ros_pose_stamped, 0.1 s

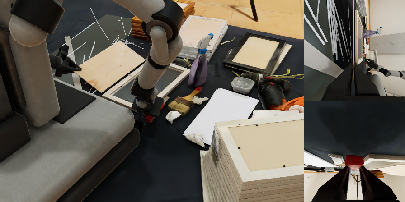R 349 -198 40, 58 4 -82, -10 99 -2, 24. L 412 221 57, 47 -82 -32, -2 -37 93, 3. Camera -512 -727 830, 68 43 -59, 53 -85 0
right_pose: {position: {x: 0.3495, y: -0.1980, z: 0.0398}, orientation: {x: -0.050, y: 0.951, z: 0.007, w: 0.304}}
right_gripper: {position: 0.0242}
left_pose: {position: {x: 0.4123, y: 0.2213, z: 0.0570}, orientation: {x: 0.802, y: 0.128, z: 0.205, w: 0.547}}
left_gripper: {position: 0.0028}

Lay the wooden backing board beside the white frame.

right_pose: {position: {x: 0.3509, y: -0.1924, z: 0.0311}, orientation: {x: -0.049, y: 0.950, z: 0.011, w: 0.307}}
right_gripper: {position: 0.0000}
left_pose: {position: {x: 0.4125, y: 0.2201, z: 0.0571}, orientation: {x: 0.799, y: 0.132, z: 0.200, w: 0.551}}
left_gripper: {position: 0.0000}
